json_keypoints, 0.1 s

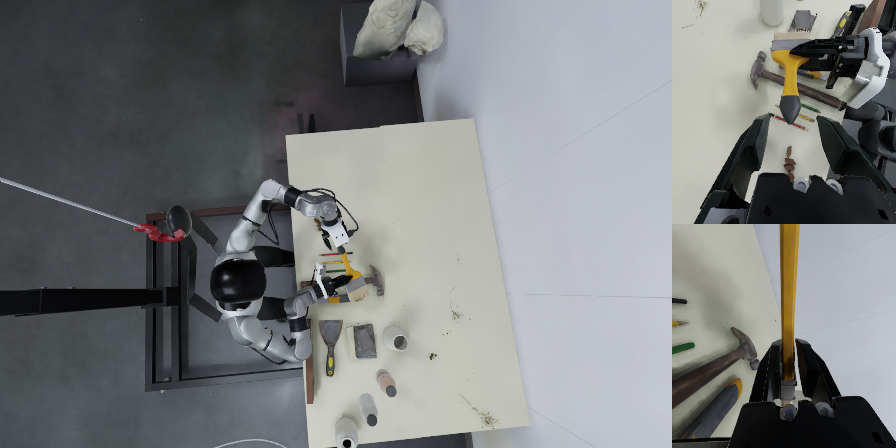R 345 -10 145, 94 32 -11, 21 -29 93, 13. L 317 98 195, 17 -62 -77, -95 -32 4, 51. Camera 283 -45 1360, 3 18 -98, 99 -11 1
{"right": {"points": [232.3, -48.0, 158.1, 341.9, -5.2, 129.4, 348.8, -14.9, 160.1]}, "left": {"points": [296.5, 171.8, 287.5, 283.7, 86.4, 196.9, 350.9, 108.8, 194.0]}}

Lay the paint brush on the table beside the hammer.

{"right": {"points": [238.1, -39.9, 157.3, 350.8, -0.4, 142.0, 352.9, -3.7, 161.6]}, "left": {"points": [298.2, 175.2, 292.3, 290.7, 89.5, 201.7, 356.2, 112.7, 201.0]}}
